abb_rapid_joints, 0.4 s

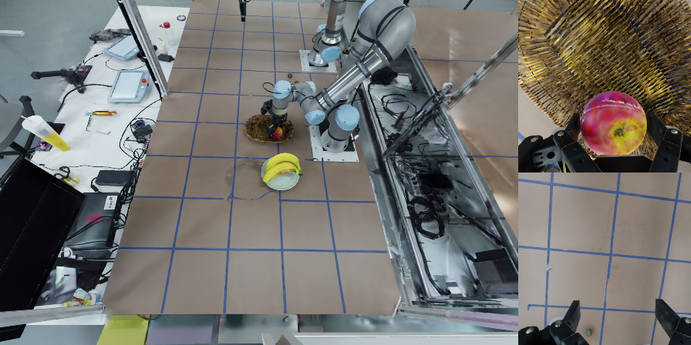R joints 94 -84 80 -87 -94 -2, 532 -216 364, 1 -7 -100, 13 -99 7, 88. L joints -73 -83 -146 -41 90 56, 329 333 45, 0 0 -100, -64 -77 0, 81. Camera 454 1131 1030, -3 -48 -88, -100 -1 4
T_ROB_R: MoveAbsJ [94.5,-83.8,79.8,-87.3,-94.2,-2.2], vmax, fine, tool0;
T_ROB_R: g_MoveTo 87.6;
T_ROB_L: MoveAbsJ [-73.3,-82.8,-145.7,-41.3,89.6,56.3], vmax, fine, tool0;
T_ROB_L: g_MoveTo 81.2;

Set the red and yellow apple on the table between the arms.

T_ROB_L: MoveAbsJ [-73.2,-80.0,-144.5,-45.1,89.6,56.4], vmax, fine, tool0;
T_ROB_L: g_MoveTo 29.5;
